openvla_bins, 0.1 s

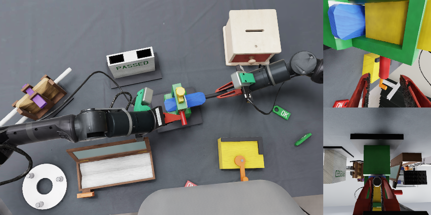R 180 -43 844, -85 30 43, 23 95 -21, 12. L 31 36 763, 80 -3 60, 56 -30 -77, 33. Camera 921, 0 -22 -98

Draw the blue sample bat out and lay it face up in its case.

131 127 128 128 128 128 0 128 128 128 128 128 128 88
